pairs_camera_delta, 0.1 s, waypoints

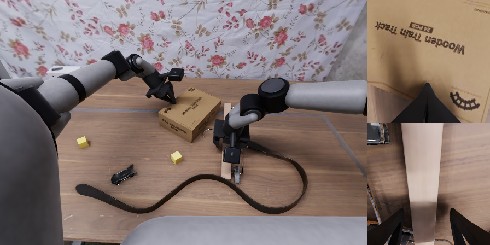R 141 78 605, -1 64 77, -98 -14 10, 53. L -39 -77 668, 57 63 53, -29 75 -59, 0. Base. Camera 503, 2 -70 -71

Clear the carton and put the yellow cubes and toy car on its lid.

R: position x=+2 y=+0 z=+1 rotation rx=+0.0 ry=-0.1 rz=+0.0 grip=+1 | L: position x=+1 y=+2 z=-1 rotation rx=-0.4 ry=-0.3 rz=+0.0
